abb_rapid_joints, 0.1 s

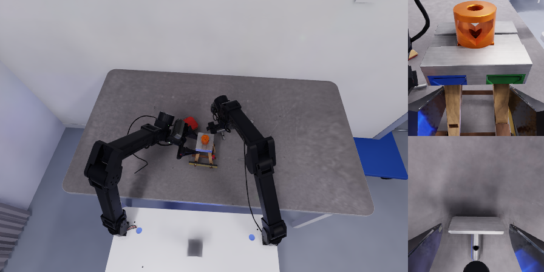R joints 23 137 121 -61 1 3, 479 -102 34, 20 7 -98, 33 -94 0, 69. L joints -21 109 70 -16 61 53, 335 5 125, -8 -92 -39, -100 9 -1, 61. Camera -108 -41 973, 50 3 -86, 5 -100 0
T_ROB_R: MoveAbsJ [23.0,137.3,121.4,-60.7,1.2,3.4], vmax, fine, tool0;
T_ROB_R: g_MoveTo 69.0;
T_ROB_L: MoveAbsJ [-20.6,109.2,70.3,-16.0,60.8,52.6], vmax, fine, tool0;
T_ROB_L: g_MoveTo 61.2;

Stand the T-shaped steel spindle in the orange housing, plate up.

T_ROB_R: MoveAbsJ [23.0,137.9,121.3,-59.9,1.4,4.1], vmax, fine, tool0;
T_ROB_R: g_MoveTo 70.8;
T_ROB_L: MoveAbsJ [-20.7,109.3,70.3,-16.8,59.7,52.7], vmax, fine, tool0;
T_ROB_L: g_MoveTo 20.5;
